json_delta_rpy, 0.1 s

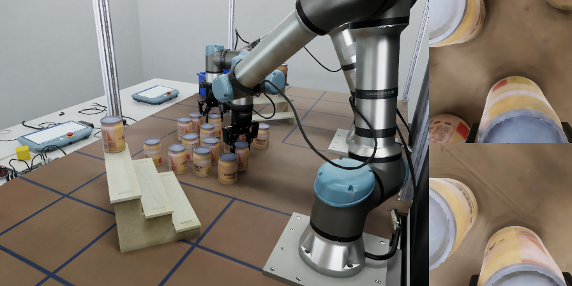R 605 -166 75, 0 0 -100, -71 -71 0, 65. L 380 59 79, 0 1 -100, -52 -86 0, 65. Camera -47 1052 593, 43 -80 -41, -88 -47 0

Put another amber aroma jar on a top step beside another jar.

{"right": {"position": {"x": -1.0, "y": -3.4, "z": 11.9}, "rotation": {"roll": 0.0, "pitch": 0.1, "yaw": 2.5}, "grip": 0.28}, "left": {"position": {"x": 0.1, "y": 0.1, "z": 11.7}, "grip": 0.28}}
